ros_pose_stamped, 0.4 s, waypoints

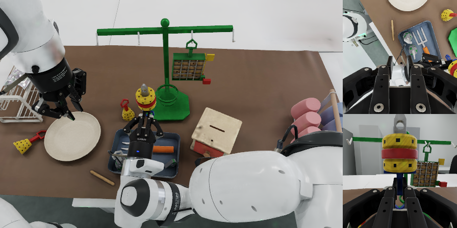R 380 92 231, 98 -9 17, -9 -100 1, 12. L 271 247 392, -6 0 -100, 88 -47 -5, 26. Camera -14 -2 856, 52 2 -85, 3 -100 0
right_pose: {position: {x: 0.3802, y: 0.0924, z: 0.2314}, orientation: {x: 0.643, y: -0.027, z: 0.765, w: 0.036}}
right_gripper: {position: 0.0122}
left_pose: {position: {x: 0.2712, y: 0.2465, z: 0.3922}, orientation: {x: -0.857, y: -0.514, z: 0.024, w: 0.015}}
left_gripper: {position: 0.0263}

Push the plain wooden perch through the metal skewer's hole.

right_pose: {position: {x: 0.3802, y: 0.0928, z: 0.2317}, orientation: {x: 0.643, y: -0.027, z: 0.765, w: 0.037}}
right_gripper: {position: 0.0000}
left_pose: {position: {x: 0.2515, y: 0.2795, z: 0.2260}, orientation: {x: -0.852, y: -0.522, z: 0.020, w: 0.032}}
left_gripper: {position: 0.0272}
